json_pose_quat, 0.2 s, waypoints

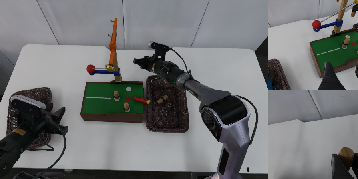R 514 -77 185, 71 32 -63, 8 -92 -38, 21. L 219 231 320, 80 -27 -53, -33 -94 -1, 37. Camera -20 -15 884, 48 -1 -88, -1 -100 1
{"right": {"position": [0.514, -0.077, 0.185], "rotation": [0.196, -0.901, 0.042, -0.385], "gripper": 0.021}, "left": {"position": [0.219, 0.231, 0.320], "rotation": [0.077, 0.863, -0.148, 0.478], "gripper": 0.037}}

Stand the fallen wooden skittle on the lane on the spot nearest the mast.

{"right": {"position": [0.489, -0.041, 0.217], "rotation": [0.226, -0.823, -0.213, -0.476], "gripper": 0.000}, "left": {"position": [0.219, 0.230, 0.319], "rotation": [0.077, 0.866, -0.149, 0.472], "gripper": 0.038}}
